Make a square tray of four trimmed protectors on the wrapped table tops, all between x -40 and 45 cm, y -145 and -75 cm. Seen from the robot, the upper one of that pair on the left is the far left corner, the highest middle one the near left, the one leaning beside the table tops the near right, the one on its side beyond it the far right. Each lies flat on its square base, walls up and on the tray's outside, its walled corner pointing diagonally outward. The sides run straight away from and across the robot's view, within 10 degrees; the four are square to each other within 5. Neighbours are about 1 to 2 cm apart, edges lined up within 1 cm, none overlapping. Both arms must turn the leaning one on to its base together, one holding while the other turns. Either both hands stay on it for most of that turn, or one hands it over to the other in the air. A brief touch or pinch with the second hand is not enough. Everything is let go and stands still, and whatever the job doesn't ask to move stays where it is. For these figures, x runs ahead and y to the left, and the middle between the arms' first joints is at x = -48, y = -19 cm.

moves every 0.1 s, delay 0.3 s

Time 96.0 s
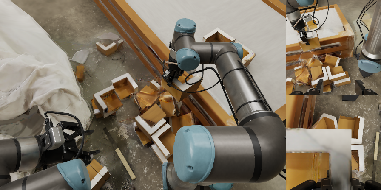C559 R537714393494599487423488438025 L466659301564568536538513408059

R626526560504500499490
R599521543503500499490
R616524541503499499490
R603522531
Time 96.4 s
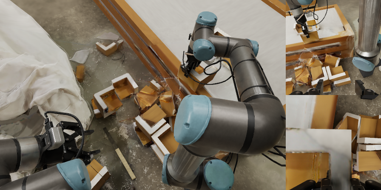C559 R564719411494599491423490437025 L466659301564568536538513408059

R579517521
R552512512
R529507506
R514504503
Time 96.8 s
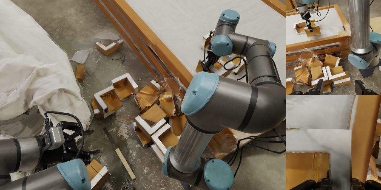C559 R587724420495600493423492437025 L466659301564568536538513408059

R507503501
R503502501
hold
hold
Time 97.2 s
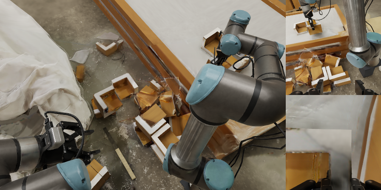C559 R596726422495600494423492436025 L466659301564568536538513408059

hold
hold
hold
R499505501
